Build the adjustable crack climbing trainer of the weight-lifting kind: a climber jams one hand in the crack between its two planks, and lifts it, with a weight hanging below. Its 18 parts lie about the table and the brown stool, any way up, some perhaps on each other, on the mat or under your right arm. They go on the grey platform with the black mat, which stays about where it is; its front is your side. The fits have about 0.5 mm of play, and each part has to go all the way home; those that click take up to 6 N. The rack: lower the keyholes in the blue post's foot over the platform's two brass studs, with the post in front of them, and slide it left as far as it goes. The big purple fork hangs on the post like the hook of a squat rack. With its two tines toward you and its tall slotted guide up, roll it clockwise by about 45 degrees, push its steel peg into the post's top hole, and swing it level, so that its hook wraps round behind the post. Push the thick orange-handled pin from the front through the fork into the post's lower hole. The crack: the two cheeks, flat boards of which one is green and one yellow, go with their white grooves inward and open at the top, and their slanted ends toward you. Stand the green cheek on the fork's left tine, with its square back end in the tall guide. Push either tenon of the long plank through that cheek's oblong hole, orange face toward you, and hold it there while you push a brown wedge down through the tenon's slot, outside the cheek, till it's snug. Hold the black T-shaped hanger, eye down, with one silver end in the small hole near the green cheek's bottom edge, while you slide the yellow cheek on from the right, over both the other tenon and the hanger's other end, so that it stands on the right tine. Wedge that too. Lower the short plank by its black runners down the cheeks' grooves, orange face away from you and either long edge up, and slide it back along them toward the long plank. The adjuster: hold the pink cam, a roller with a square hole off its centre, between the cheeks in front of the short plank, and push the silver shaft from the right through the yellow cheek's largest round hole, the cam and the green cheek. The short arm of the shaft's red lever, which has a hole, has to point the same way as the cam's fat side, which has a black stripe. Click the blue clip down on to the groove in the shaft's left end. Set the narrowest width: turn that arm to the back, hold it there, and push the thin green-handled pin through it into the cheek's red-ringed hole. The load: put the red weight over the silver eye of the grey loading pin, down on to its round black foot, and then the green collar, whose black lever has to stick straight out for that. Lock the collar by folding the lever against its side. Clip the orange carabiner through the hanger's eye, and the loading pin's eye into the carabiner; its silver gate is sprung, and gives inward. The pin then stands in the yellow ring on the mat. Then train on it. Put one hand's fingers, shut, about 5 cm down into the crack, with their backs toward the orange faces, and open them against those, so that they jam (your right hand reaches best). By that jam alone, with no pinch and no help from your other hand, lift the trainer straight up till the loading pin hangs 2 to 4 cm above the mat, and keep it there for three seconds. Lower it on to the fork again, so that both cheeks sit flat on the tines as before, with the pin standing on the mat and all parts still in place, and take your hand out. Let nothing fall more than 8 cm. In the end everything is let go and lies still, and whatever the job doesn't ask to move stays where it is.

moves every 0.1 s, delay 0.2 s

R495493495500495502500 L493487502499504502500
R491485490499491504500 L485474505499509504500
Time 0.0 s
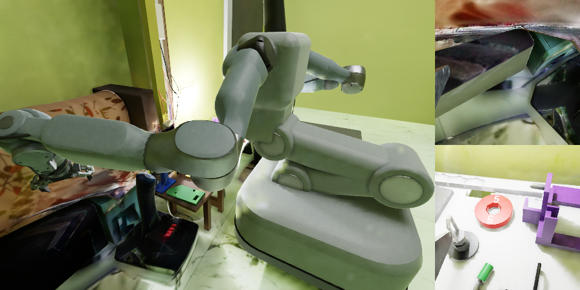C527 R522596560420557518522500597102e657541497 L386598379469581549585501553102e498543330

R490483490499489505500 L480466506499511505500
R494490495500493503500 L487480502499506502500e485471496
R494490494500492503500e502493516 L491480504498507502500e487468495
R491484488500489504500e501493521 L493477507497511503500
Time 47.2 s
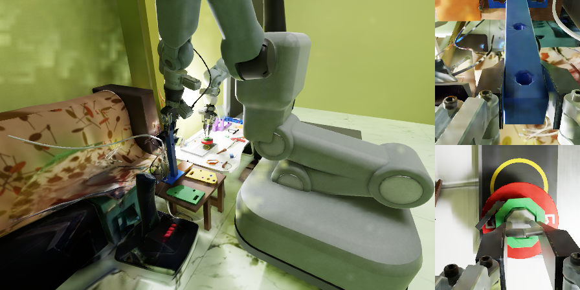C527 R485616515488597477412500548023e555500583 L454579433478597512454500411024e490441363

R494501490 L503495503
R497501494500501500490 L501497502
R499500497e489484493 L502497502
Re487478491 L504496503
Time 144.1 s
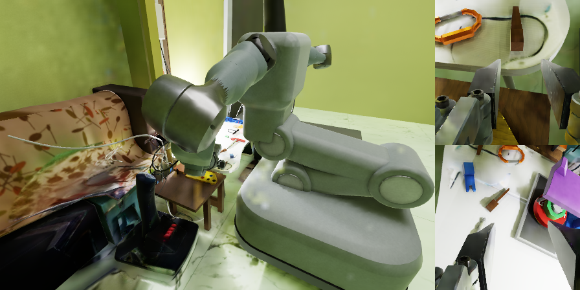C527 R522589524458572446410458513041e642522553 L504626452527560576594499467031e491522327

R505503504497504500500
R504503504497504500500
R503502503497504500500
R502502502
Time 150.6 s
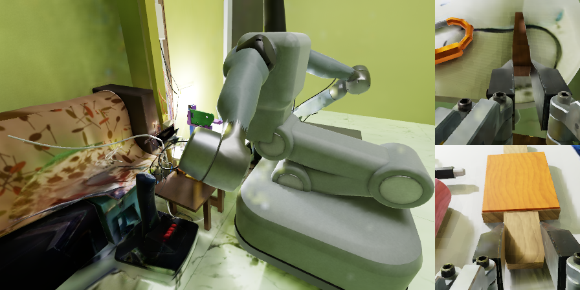C527 R556635575427550546553500585026e657538489 L508634463528560575594499466013e502543329

R489470495507495501490 L491464497498505506490
R481471490513490503490 L482457494496511512490
R477473487515489504490 L477454497497513515490e472460500
R478476486515490504490 L478456499497513515490e477463502
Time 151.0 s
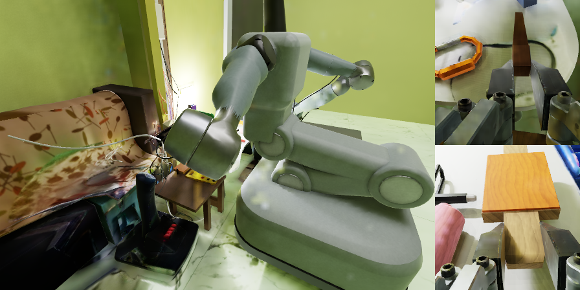C527 R553625574424546546549494587026e659534488 L505624461528563572592503462013e496534328

R477476487515490504490 L481460500497513515490
R477477487515489504490 L480461502497513515490
R477478487515489504490 L481464504496513515490
R478480488514489504490 L480466506497513516490
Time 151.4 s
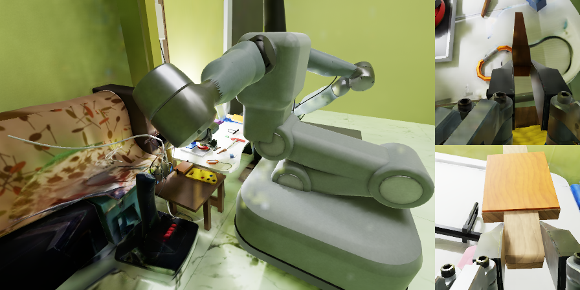C527 R544615568415532541535476591026e658536486 L496608460527573563581518445013e487521329

R478481488514489504490 L482466511498512515490
R478482489515490504490 L482468511497512515490
R477482488515490504490 L484469513498513515490
R478483488514489504490e496513509 L484471513498513515490
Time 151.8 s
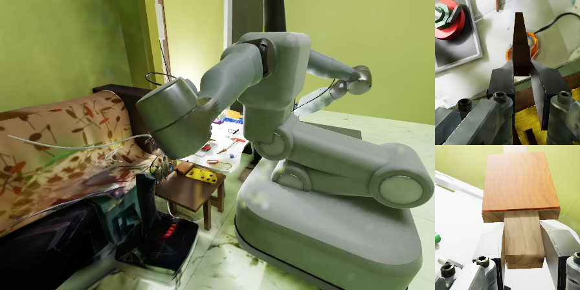C527 R534607563407520532522458588026e657540487 L489596461521582553565529429013e484529332

R478484488515489504490e496513513 L485473514497512515490
R478485488515489504490 L485474515497512515490
R478485488515489504490 L487475515497513515490e460498537
R478484489515489504490 L486476514497513514490e458479532
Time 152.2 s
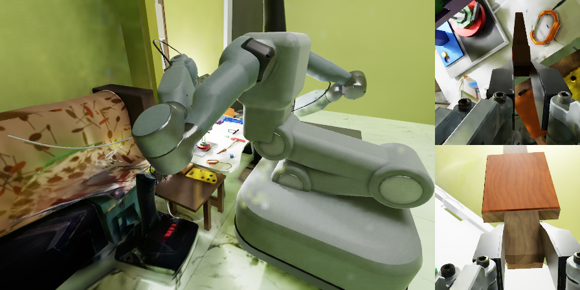C527 R525600557402509520511440579026e654546490 L483585465512588545544536417013e473543344

R478484489515489504490e496511523 L485478513497513515490
R478484489515489504490e502499542 L485479514496513515490
R478486487515489504490 L486480514496512515490e464448528
R478488485515489504490 L485480515496512515490
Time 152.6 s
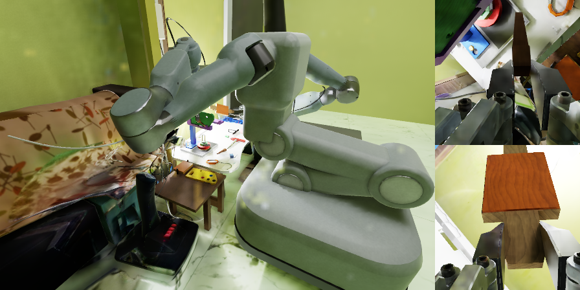C527 R516594552400501506503424565026e652551496 L478576470502592539519538410013e458537358

R478488486514489504490e495499543 L487482516496513515490
R478487487514488504490e493499543 L488483517496513515490e479452531
R478489487515488503490 L488485518496512515490e483452532
R478490487515489503490 L489486520496512515490
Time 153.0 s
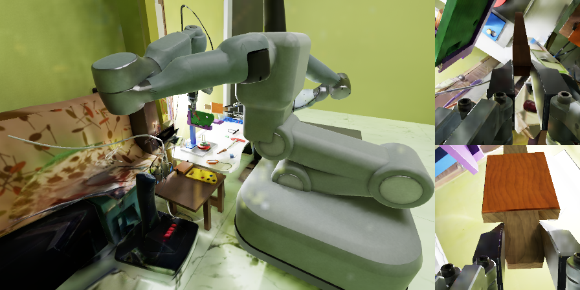C527 R507589546401496489499412547026e651551512 L473569477490593535495534406013e446519370

R477490487515489504490e486502538 L490489522496512515490
R478490487515489504490e485497545 L492491523495512514490e493462537
R480494488514489503490 L493494523495511514490e496462536
R482496489512491503490 L494495522497510512490
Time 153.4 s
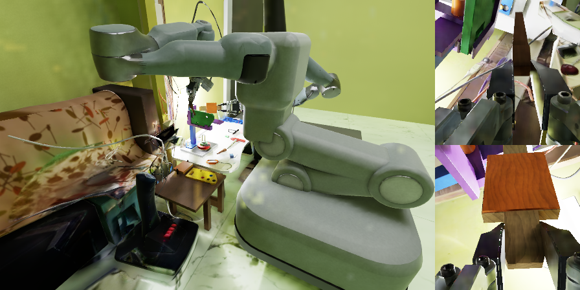C527 R498585540404495472497403526026e646553526 L469564485476592532471525408013e440504384

R486496493509493503490e486491534 L497498517498508509490
R489496495507494502490e489482538 L498499514498505506490e503474518
R492501495506495500490 L499500511498504505490e505469515
R494501495504497501490 L496499509499503505490
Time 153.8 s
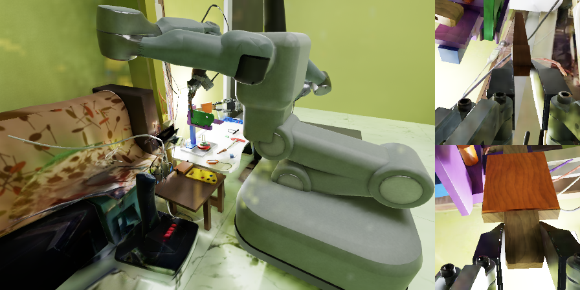C527 R491583536408496461500401510026e640552538 L467562493466589532456515412013e439493397

R495500497504497501490e492484524 L498500507499503504490
R495499499503498501490e491477530 L499500507499503503490e507476509
R496501498503497500490 L499500507499502503490e509470508
R497501496503497500490 L497499506499502504490
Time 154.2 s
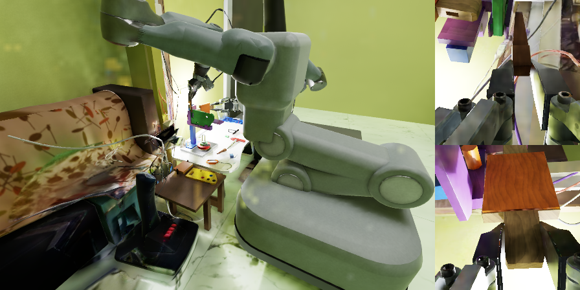C527 R489582535410498456501400504026e637548547 L467562497463587532451511414013e441485402

R496499498503498500490e491484520 L499500506499502503490
R497499499e491479523 L499500505e509478505
R500501498 L499500502e508480501
R501501498 L497498500
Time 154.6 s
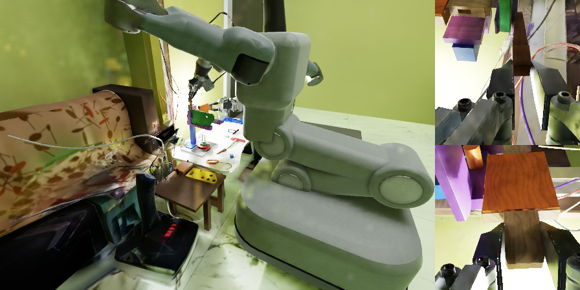C527 R487582534411499454501400500026e634543554 L467563499460586532448508415013e443478405

hold
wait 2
R500500498501499500490
R499500496
R498500495
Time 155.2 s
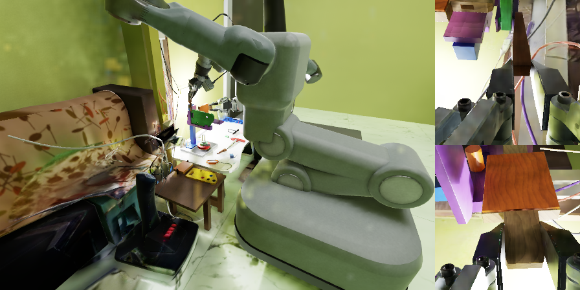C527 R487583533412500453501400499026e633540556 L466562500460586532448507415013e445473406

R499500495e494490511
R498500495e493488513
R498501494
R498500495
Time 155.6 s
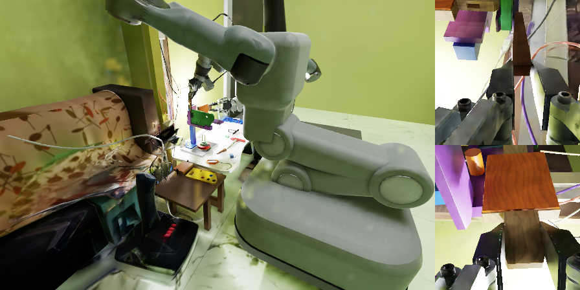C527 R486583532412500453501400499026e632539558 L466562500460586532448507415013e445473406

R497499496
R498500497
Re497497504
Re497496505
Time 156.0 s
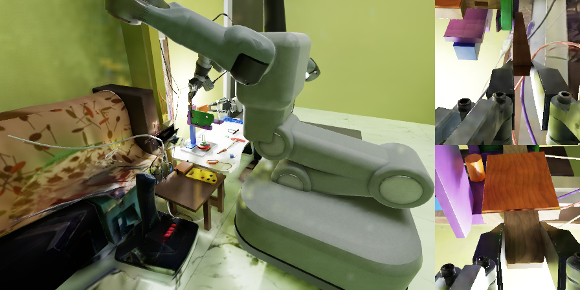C527 R486583530412500452501400499026e631538560 L466562500460586532448507415013e445473406

hold
hold
hold
R498500497
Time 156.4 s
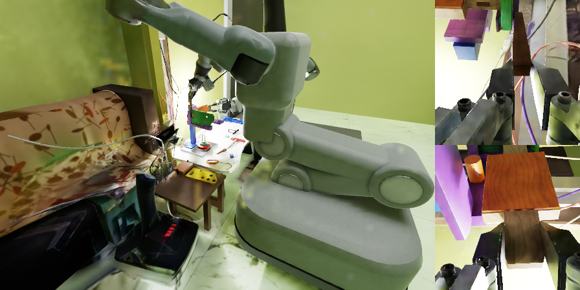C527 R485583530412499453501400499026e630537560 L466562500460586532448507415013e445473406

R495500493
R494500490
R494500490
R494500491
R495500492
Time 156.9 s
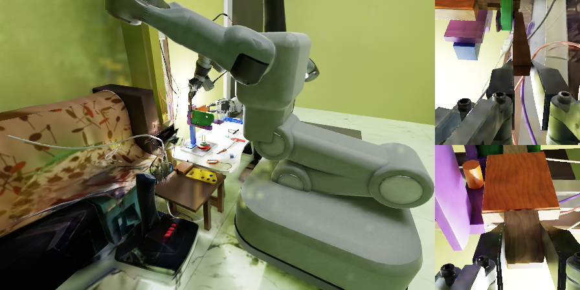C527 R484582527412500453501400499026e630539560 L466562500460586532448507415013e445473406

R496500493e496502503
R497500495e496500504
R498500495
R497500496
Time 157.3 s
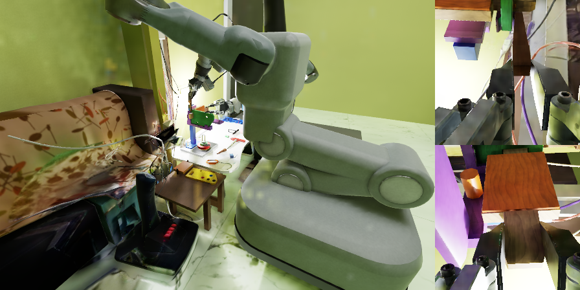C527 R482583524412500453501400499026e629541560 L466562500460586532448507415013e445473406

R497500495
R498500496
R499500497
hold
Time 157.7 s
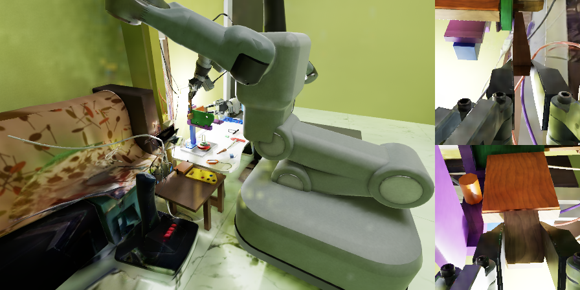C527 R481582523412500452501400499026e628542560 L466562500460586532448507415013e445473406

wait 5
L499501500501501501490
L499501499502501502490
L500501497e506488498
L500501498e506488499
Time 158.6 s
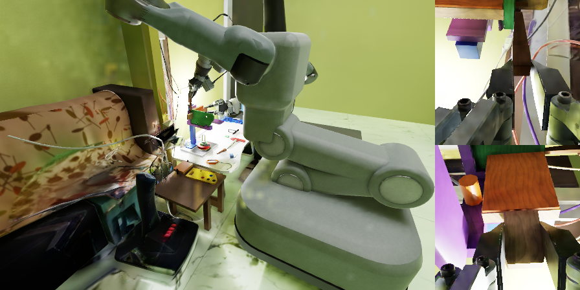C527 R481582522412500453501400499026e628542559 L466562500459585533447508415013e445473406

hold
hold
hold
hold
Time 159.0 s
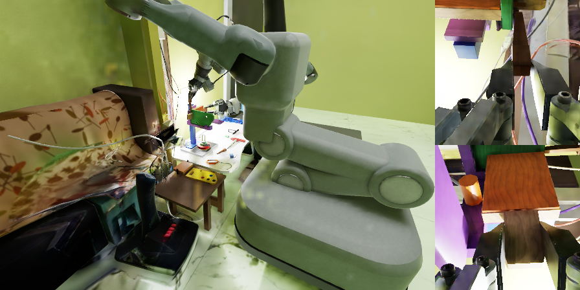C527 R481582522412500453501400499026e628542559 L466562500459584534447508416013e446470405

L500502500
L500504500499500499490
L500506500499501498490
L500507500499501497490e505490500
L499507500e507486501
L497504500
L499506499
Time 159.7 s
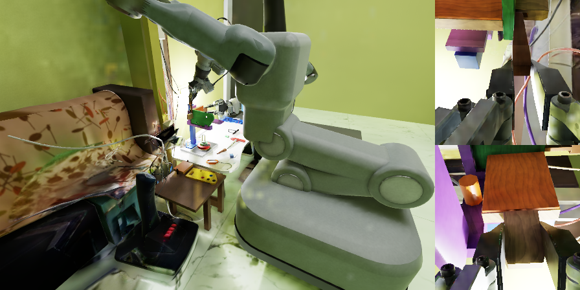C527 R481582522412500453501400499026e628542559 L466565500462586534446509416013e447469405

L499506500
L500505500e502496504
L500502499e503495503
hold
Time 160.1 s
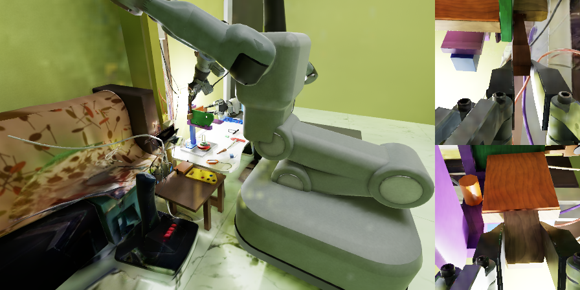C527 R481582522412500453501400499026e628542559 L466567500461586534446509416013e448467406

hold
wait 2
L501504500
L501507500
L501510501
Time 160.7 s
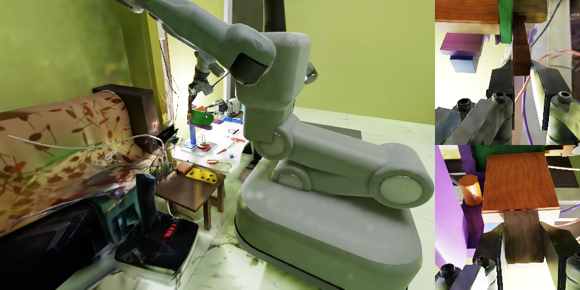C527 R481582522412500453501400499026e628542559 L466567500461586533446509416013e448466406

L501510500
L501510500500499500490
L501509500
L501506501
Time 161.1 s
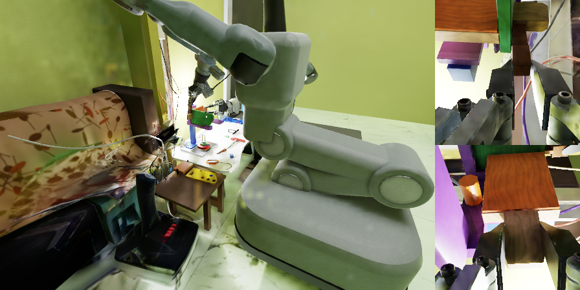C527 R481582522412500453501400499026e628542559 L466570500461586533447509416013e448467408

L501504500
L501504501
L501505501
L501505501
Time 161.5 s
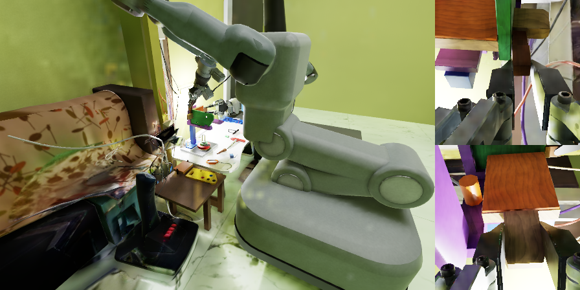C527 R481582522412500453501400499026e628542559 L466572500461586533447509415013e448468410

L501505500
L501505500
L501504500
L501504500
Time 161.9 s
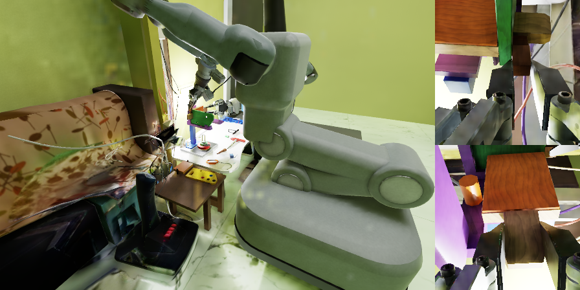C527 R481582522412500453501400499026e628542559 L466573500461586533447509415013e447469411

L500504500
L500505500
L501504500
L501504500
